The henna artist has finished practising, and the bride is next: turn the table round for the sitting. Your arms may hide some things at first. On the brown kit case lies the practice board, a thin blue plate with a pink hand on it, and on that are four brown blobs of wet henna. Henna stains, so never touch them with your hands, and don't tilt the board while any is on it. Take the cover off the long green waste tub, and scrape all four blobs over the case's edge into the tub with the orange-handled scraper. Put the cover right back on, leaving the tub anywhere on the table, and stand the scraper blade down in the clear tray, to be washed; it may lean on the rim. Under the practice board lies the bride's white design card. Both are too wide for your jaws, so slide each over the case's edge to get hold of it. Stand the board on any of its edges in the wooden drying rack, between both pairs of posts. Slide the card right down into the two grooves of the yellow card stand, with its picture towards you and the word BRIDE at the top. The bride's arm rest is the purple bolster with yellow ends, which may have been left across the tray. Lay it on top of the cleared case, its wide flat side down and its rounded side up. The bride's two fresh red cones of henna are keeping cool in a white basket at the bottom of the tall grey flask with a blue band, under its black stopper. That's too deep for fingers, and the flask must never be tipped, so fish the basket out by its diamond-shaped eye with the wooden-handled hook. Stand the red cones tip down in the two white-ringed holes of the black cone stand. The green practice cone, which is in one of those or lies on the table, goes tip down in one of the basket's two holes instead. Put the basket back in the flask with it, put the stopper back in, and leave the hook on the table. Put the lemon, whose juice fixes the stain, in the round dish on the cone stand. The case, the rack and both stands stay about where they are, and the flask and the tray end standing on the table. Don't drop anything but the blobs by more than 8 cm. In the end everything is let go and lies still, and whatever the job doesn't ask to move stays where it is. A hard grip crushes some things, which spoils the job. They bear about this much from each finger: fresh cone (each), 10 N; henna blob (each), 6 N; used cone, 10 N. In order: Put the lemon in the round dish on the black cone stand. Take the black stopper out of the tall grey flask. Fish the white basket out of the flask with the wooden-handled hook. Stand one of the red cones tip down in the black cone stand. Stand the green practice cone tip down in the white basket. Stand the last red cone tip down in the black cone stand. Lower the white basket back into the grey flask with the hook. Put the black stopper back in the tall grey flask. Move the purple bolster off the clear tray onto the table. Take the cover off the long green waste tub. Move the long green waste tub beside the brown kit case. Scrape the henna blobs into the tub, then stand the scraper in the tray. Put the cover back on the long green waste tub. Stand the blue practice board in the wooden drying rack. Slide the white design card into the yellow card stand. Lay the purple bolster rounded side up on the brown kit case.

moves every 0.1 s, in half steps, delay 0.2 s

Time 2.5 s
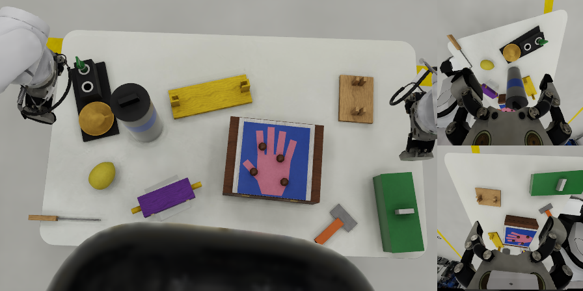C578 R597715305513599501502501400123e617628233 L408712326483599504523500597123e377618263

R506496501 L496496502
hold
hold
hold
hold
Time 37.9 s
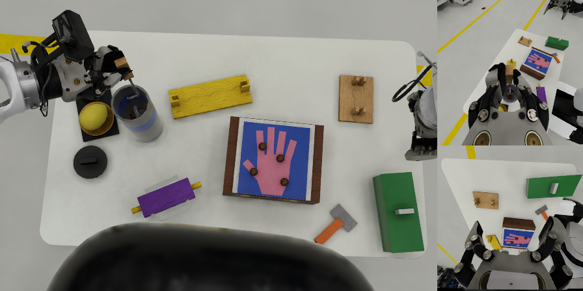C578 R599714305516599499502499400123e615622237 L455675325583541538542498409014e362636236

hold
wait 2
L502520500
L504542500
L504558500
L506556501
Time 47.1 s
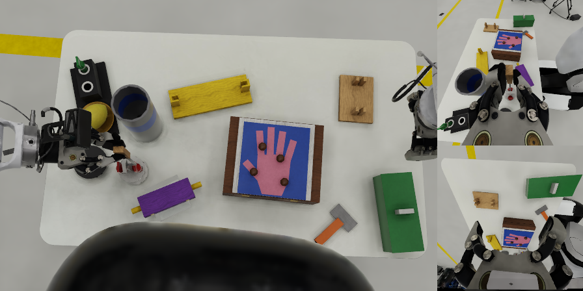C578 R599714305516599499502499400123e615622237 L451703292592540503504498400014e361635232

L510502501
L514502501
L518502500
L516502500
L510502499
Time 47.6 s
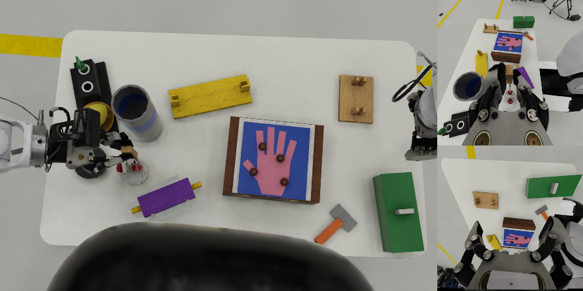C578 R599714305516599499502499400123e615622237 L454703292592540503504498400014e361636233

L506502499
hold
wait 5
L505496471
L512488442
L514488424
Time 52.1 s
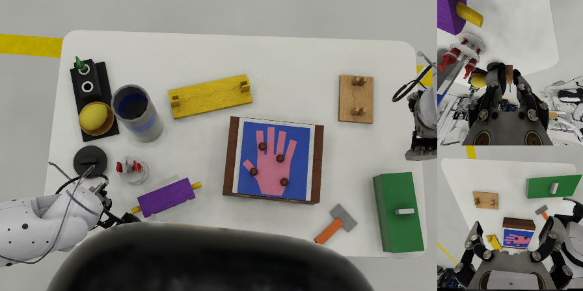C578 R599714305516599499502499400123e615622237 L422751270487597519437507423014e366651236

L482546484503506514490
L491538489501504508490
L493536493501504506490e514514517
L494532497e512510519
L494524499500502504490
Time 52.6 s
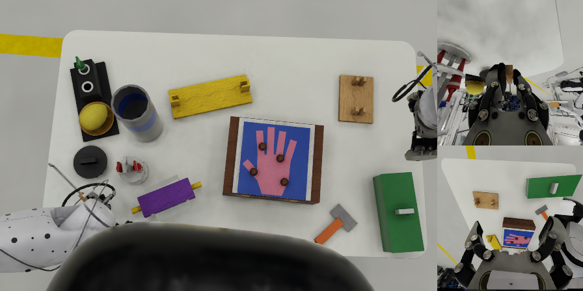C578 R599714305516599499502499400123e615622237 L419762268478595523433502426014e370658238

L494518501
L496516498
L496514496500502502490
L497516494
L498516496e509504513
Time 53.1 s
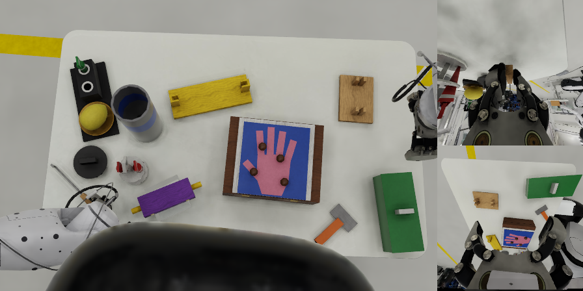C578 R599714305516599499502499400123e615622237 L418767268476594524432502427014e372660240

L498514496e508502515
L498508500500500502523
L498504500500500502523
L498502500500500500518
hold
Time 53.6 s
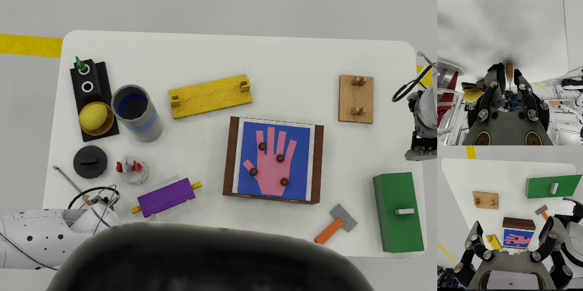C578 R599714305516599499502499400123e615622237 L418769268476594524432501427032e373661242

L496500498
L496500498
hold
hold
hold
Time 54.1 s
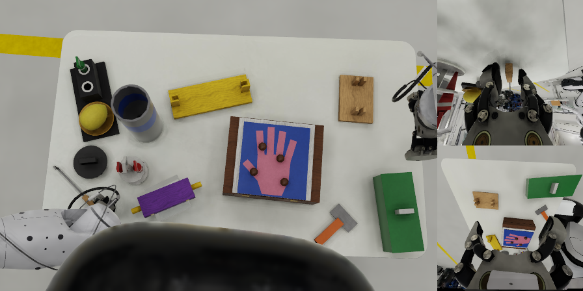C578 R599714305516599499502499400123e615622237 L418769267476594524432501427035e372659241

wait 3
L504464500498496498500
L508428499497492494500
L510436521498484484500
L503462532498476476500
L496472541498470476505
L496474539496470476505
L496474541498472476506
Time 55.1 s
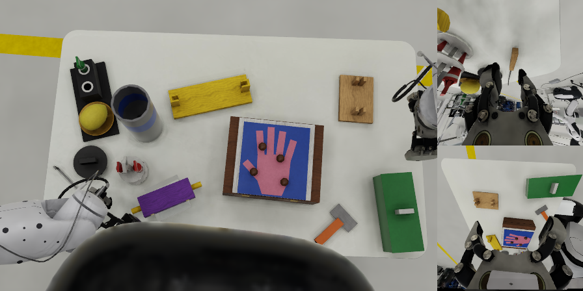C578 R599714305516599499502499400123e615622237 L419757271487598516446507416037e367651239

L492474541498472476500
L496474539496470476500
L496476541496470476500
L502476538496470476500
L502476534496470478500
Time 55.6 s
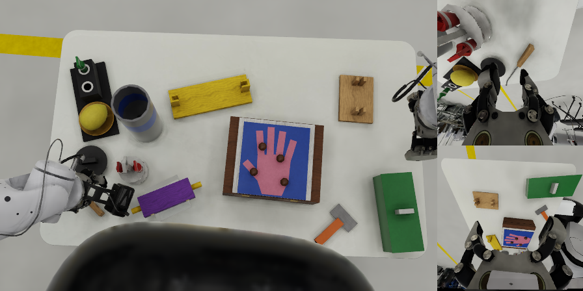C578 R599714305516599499502499400123e615622237 L420751279507599510472512405043e363643236

L509476529496472476500
L511478527496472476500
L515480525496470476500
L518480522496470476500
L522480518496472476500
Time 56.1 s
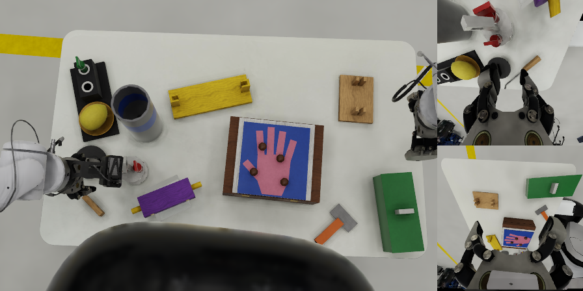C578 R599714305516599499502499400123e615622237 L423746286527596509502509400043e362640234

L526480515496472476500
L521486508496478482500
L513492505497486488500
L512494503497490490500
L513494505497490490500
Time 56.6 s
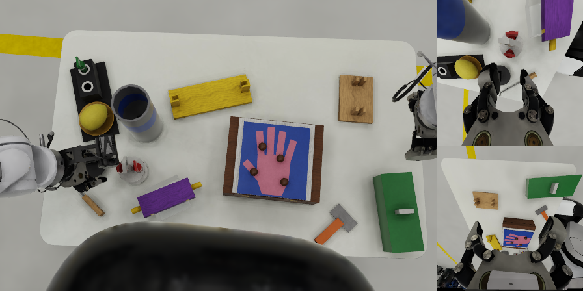C578 R599714305516599499502499400123e615622237 L429742289541590513524503403043e361638233

L512494503497490490500
L508496503499492494500
hold
hold
hold
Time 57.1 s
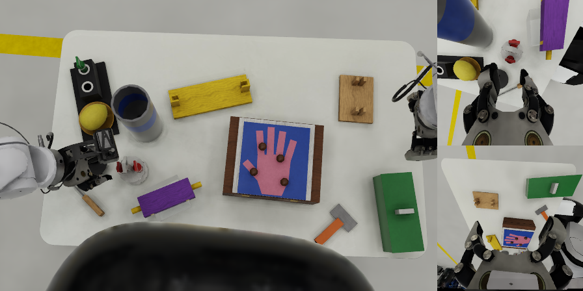C578 R599714305516599499502499400123e615622237 L431741290546588515531501405043e361638233

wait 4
L508516501
L514530503500498500500
L516534500
L508520499
L506516501
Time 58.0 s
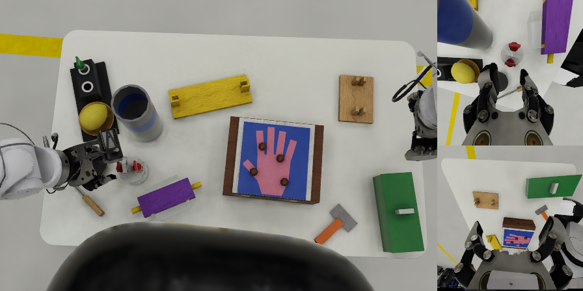C578 R599714305516599499502499400123e615622237 L434744290546587516532500405043e362641234

L506518501
L506518499
L504516502
L502514502
L504514502
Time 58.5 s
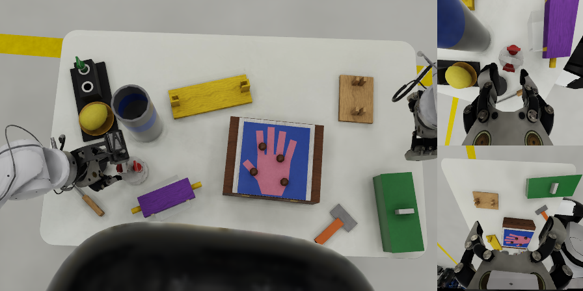C578 R599714305516599499502499400123e615622237 L435748290546587516532500405043e363644236

L504516502
L504514502
L502508500500498500495
L500504500500498500495
L500502498498500502494
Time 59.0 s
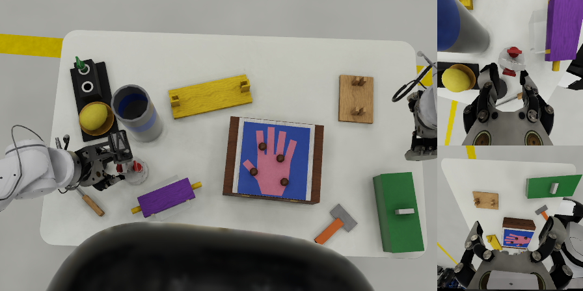C578 R599714305516599499502499400123e615622237 L436750291546587516532501405042e364646237

L500502498498500502494
L502500500500502500494
L500500500500500500494
L498502500500500500494
L498502500500500500494
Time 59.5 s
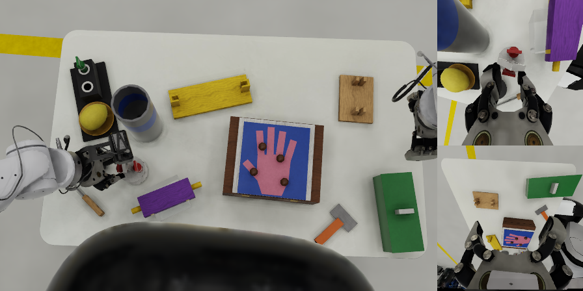C578 R599714305516599499502499400123e615622237 L436750291546588516532500405031e364646237

L498500500500500500494
L500500500500500500495
hold
hold
L500500500500500500507
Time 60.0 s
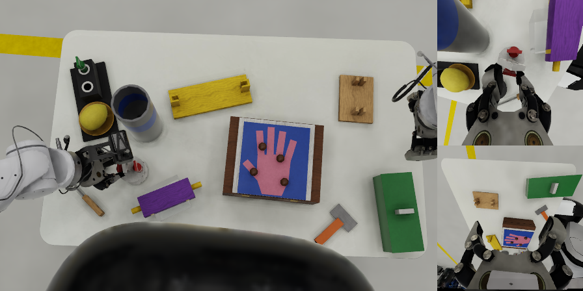C578 R599714305516599499502499400123e615622237 L436750291546588516532500405027e364646237

hold
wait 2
L498488500501500494500
L494478499501500488500
L488458499501500488500
L488442499501500492500
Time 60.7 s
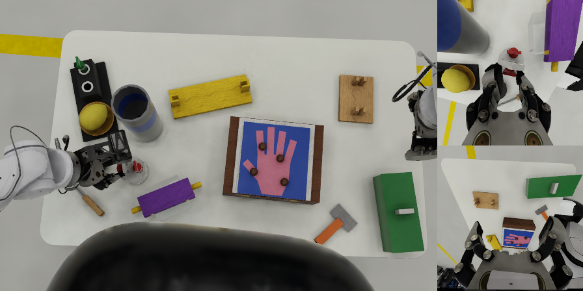C578 R599714305516599499502499400123e615622237 L436748291550585516532499405027e363644236

L490426503
L492420505
L485438530502496500500
L478460555500494502500
L473474565500494504500
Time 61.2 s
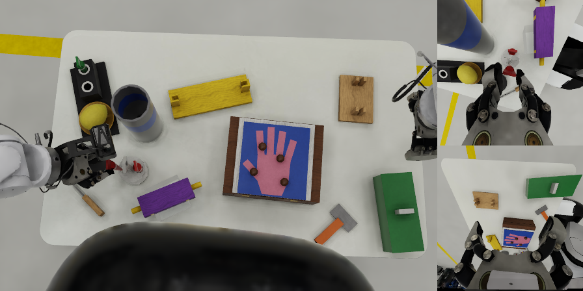C578 R599714305516599499502499400123e615622237 L434732292553583516532497405027e361636232

L473476569502494502500
L473480569502494502500
L471480571502494504500
L485486546
L483490548500496502500
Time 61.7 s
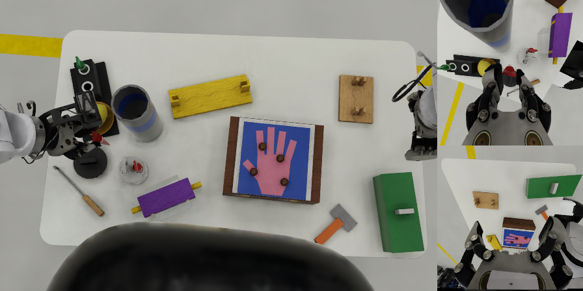C578 R599714305516599499502499400123e615622237 L426727308550585518537498407027e362637235

L478496557498496502500
L472492575502494502500
L485494546
L483498546502494502500
L478506557500494502500
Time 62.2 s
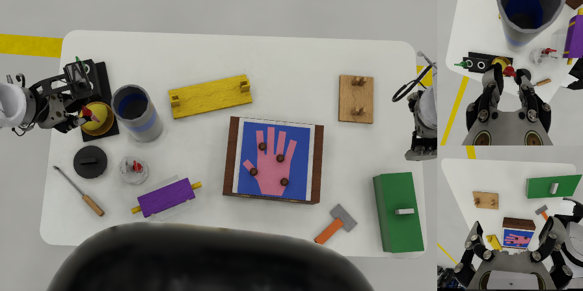C578 R599714305516599499502499400123e615622237 L421726321548586520540499408027e365641242

L471506571500494502500
L485502546
L485506546500496502500
L479510550500496502500
L480510554500494502500
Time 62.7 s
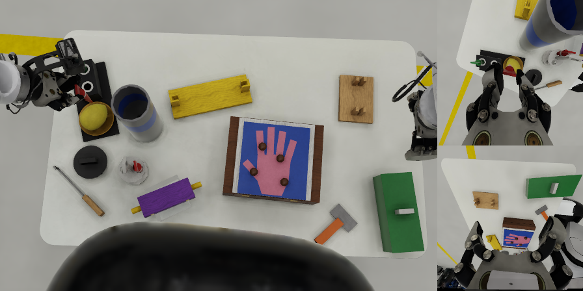C578 R599714305516599499502499400123e615622237 L416728333545587521543499410027e369645249

L484506544500496502500
L491504531
L492508521502498500500
L496514517
L495516513500498500500
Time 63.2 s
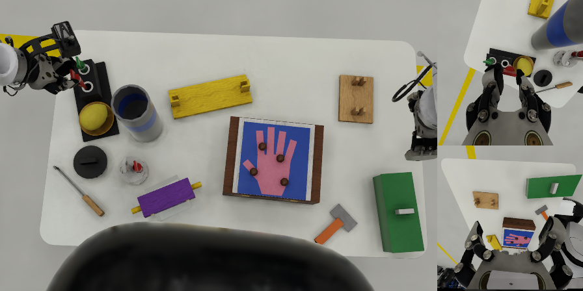C578 R599714305516599499502499400123e615622237 L412730342543587522546500411027e375648255

L497514508
L497512508
L497512508
L499512508500498502500
L499510506
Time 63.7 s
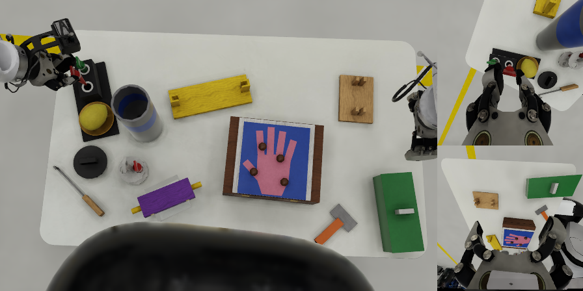C578 R599714305516599499502499400123e615622237 L410734345543587523547500411027e377650258

L498506502e503492510
Le501490508
L496498502
L496498502
hold
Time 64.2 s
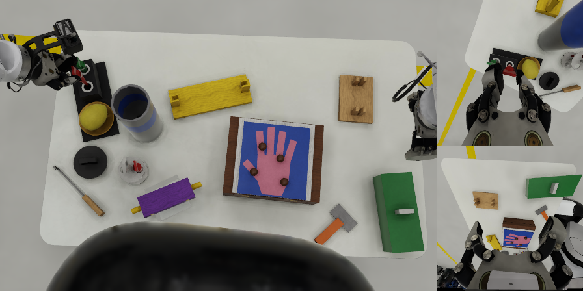C578 R599714305516599499502499400123e615622237 L411735346542588523547500412027e378649260

hold
L500508500496500504500
L502516500495500509500
L506520501497502506500
L504520500
L500528500
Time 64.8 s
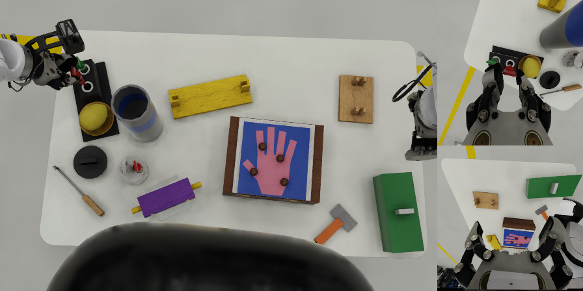C578 R599714305516599499502499400123e615622237 L410737346539590521547500412027e380650261

L502536498
L503528494
L503522494e507498509
L502522498e509496511
L498518500
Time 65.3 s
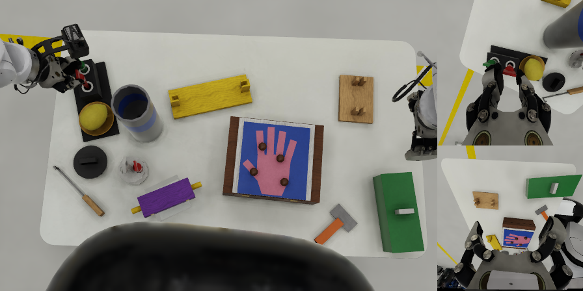C578 R599714305516599499502499400123e615622237 L411743346539590521547500412027e382652263

L500516500
L502510500
L502514498
L502516498
L502518496
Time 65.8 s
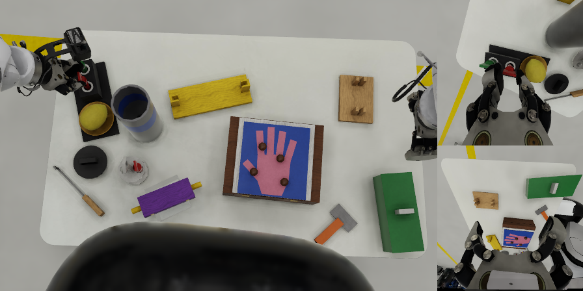C578 R599714305516599499502499400123e615622237 L410746346539590521547501412027e384653264

L502510496500500500514
L502506496500500500510
L502502498498500500506e501494506
Le503492506
hold
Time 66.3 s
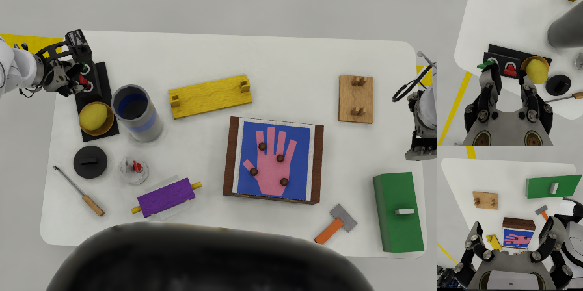C578 R599714305516599499502499400123e615622237 L410749345539590521547500412037e385653264

hold
hold
hold
hold
hold
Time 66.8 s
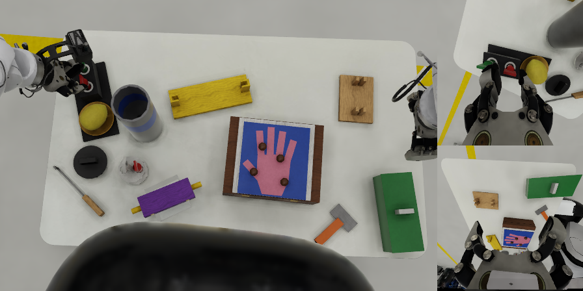C578 R599714305516599499502499400123e615622237 L410749346539590521547500412037e385652265

hold
hold
L496462498502498500500
L490424497502494500500
L491434509504480498500
L496466517504470498500
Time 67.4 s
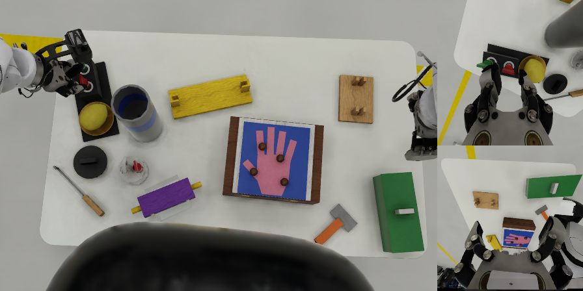C578 R599714305516599499502499400123e615622237 L410742345538590521549500413037e382650263

L501486508502468498500
L499488508502466498500
L499490508502466498500
L501492510502464498500
L503496508502464498500
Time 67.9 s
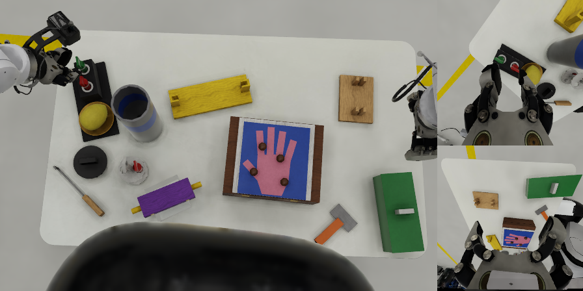C578 R599714305516599499502499400123e615622237 L409736350530588536574502433037e376647258

L503498506502466498500
L502502504502466498500
L501504506504466498500
L502508504502466498500
L504512504502466498500
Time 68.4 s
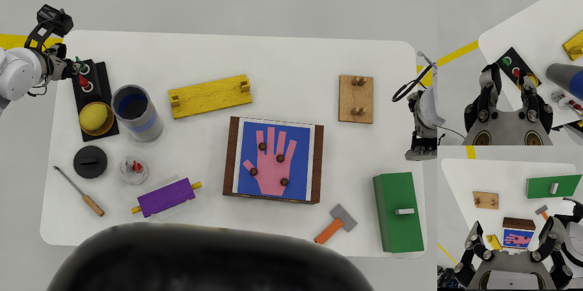C578 R599714305516599499502499400123e615622237 L408735353517586547593503463037e375648256

L508514503504466498500
L508518503504466498500
L508518501502470498500
L508516501502472496500
L506512501502478496500
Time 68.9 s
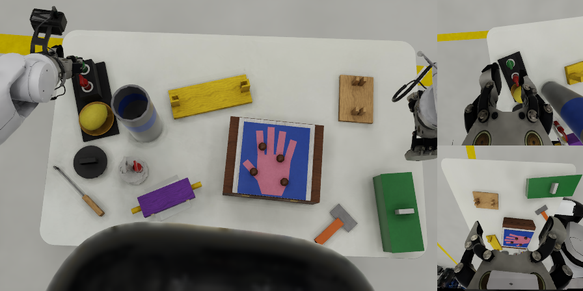C578 R599714305516599499502499400123e615622237 L407739355501585553600502495037e377652257

L506514501502480498500
L502514504502474500500
L504514502502478498500
L504508500500490498500
L500504498
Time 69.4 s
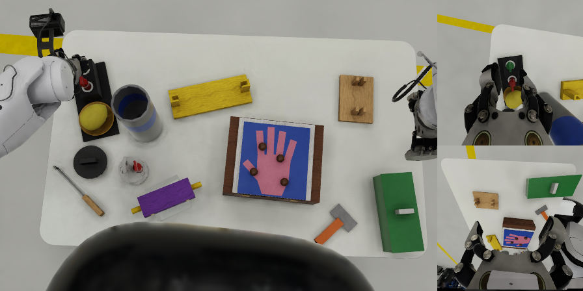C578 R599714305516599499502499400123e615622237 L408741356491584554599500517037e380656258

hold
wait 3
L496516504500504500500
L497530506
L494536505500504502500
L500524500
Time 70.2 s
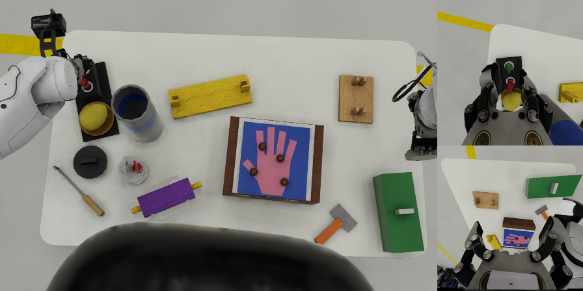C578 R599714305516599499502499400123e615622237 L408744357491584554599500517037e382657259

L498518500
L500518502
L500520500
L502520500
L500516498
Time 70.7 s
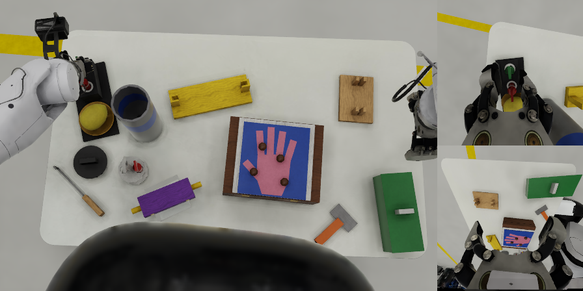C578 R599714305516599499502499400123e615622237 L407749358491584554599501516037e384660260

L500514498
L500516500
L502514500
L502510498500502500495
L500504498500502500495
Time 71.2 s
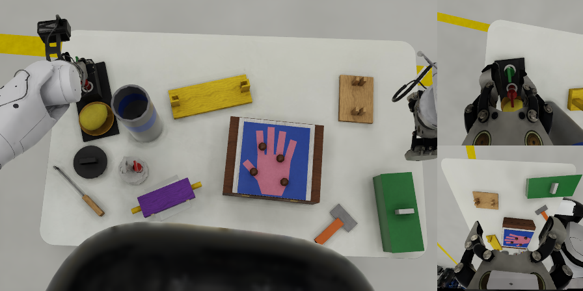C578 R599714305516599499502499400123e615622237 L407752358491584554599501516037e386661260

L500504498500500500494
L500504498500500500494
L500502498500500500494
L500502498500500500494
L500500500500500500494
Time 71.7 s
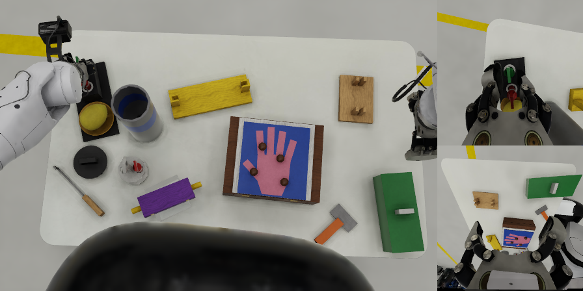C578 R599714305516599499502499400123e615622237 L407753358491584554599501515027e386661260

L500500500500500500494
L500500500500500500495
hold
hold
hold
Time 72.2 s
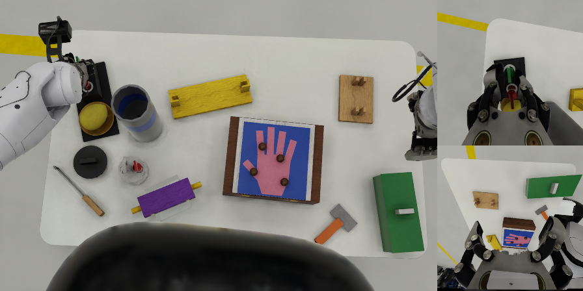C578 R599714305516599499502499400123e615622237 L407753358491584554599501515021e385660260

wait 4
L500484500
L500466500
L500426502
L498396502
L479406494502516498500
L462432480504530498500
L444458464502532502500
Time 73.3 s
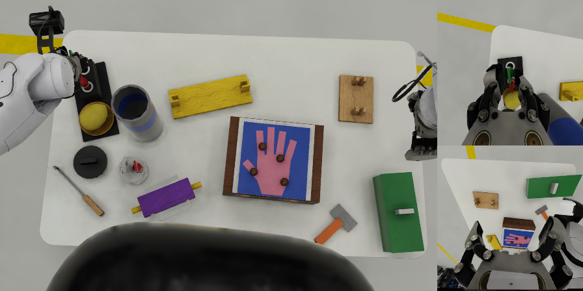C578 R599714305516599499502499400123e615622237 L408736357496584554600499510021e378653256

L449468459502536500500
L471478453502536500500
L484486447502534500500
L516500440500538500500
L526506439502536500500
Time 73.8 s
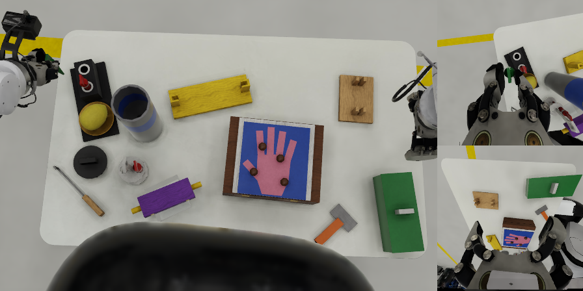C578 R599714305516599499502499400123e615622237 L399728346515583554597498476021e367643245

L522506461500520500500
L520506460500520500500
L535504448502532498500
L522508458500522500500
L522508459500522500500
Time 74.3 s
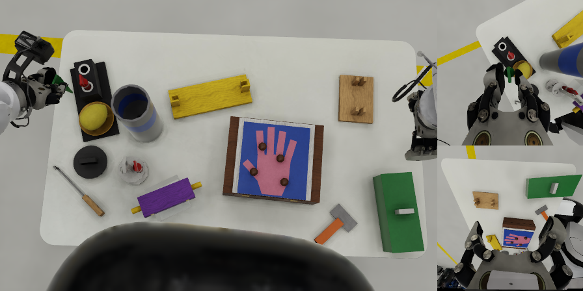C578 R599714305516599499502499400123e615622237 L407729334530582549587498451021e363639239

L535506448502532498500
L524506459500522500500
L522506459500522500500
L535506448502532500500
L524508459500520500500
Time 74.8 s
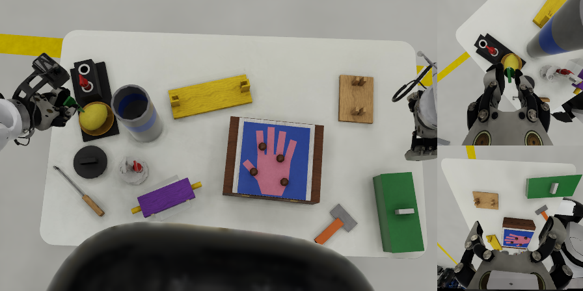C578 R599714305516599499502499400123e615622237 L413731324540581543574498433021e362637236

L526506459500522498500
L535506448502532498500
L524506459500522500500
L524506459500522500500
L535506448502532498500
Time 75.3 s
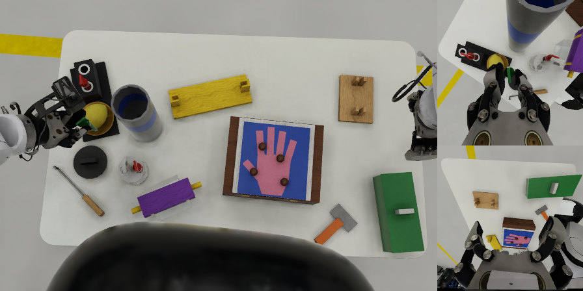C578 R599714305516599499502499400123e615622237 L421732312550580533557498418021e361636234

L526506459500522498500
L524506459500522500500
L531506451502530500500
L528506459500522498500
L523504467500518498500
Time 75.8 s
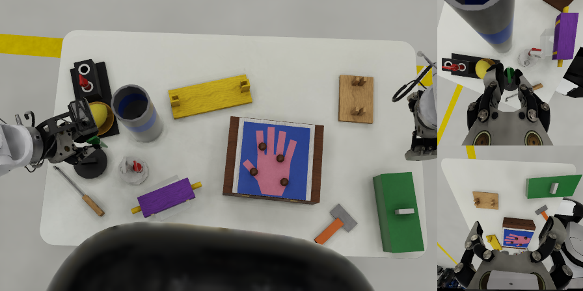C578 R599714305516599499502499400123e615622237 L428734300557580520534499406021e361636233

L525504467500520498500
L525504467500518498500
L519502474500514500500
L514502480500510500500
L509508489500506500500e502514496
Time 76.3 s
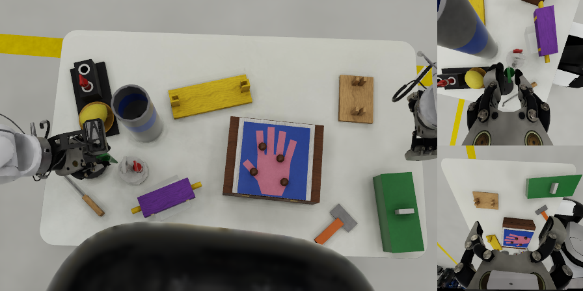C578 R599714305516599499502499400123e615622237 L433735293560579512520499402021e361637234

L507512491500504500500e502516498
L505516493
L504516498500502500500
L504514498500504500500
L502514496
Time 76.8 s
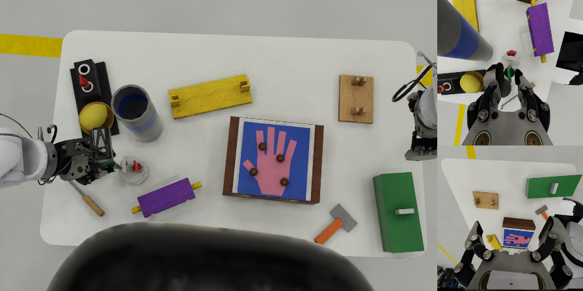C578 R599714305516599499502499400123e615622237 L435737291560579510516500401021e362639234

L502508498
hold
hold
hold
L500506502500500498500
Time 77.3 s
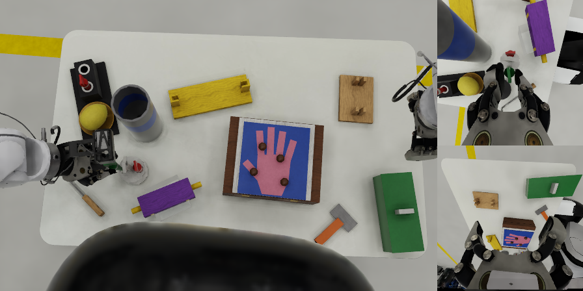C578 R599714305516599499502499400123e615622237 L435739291561579509515499401021e362641235

L502512502500502496500
L502516500
L502516498
L502516498
L502518500
L502528500
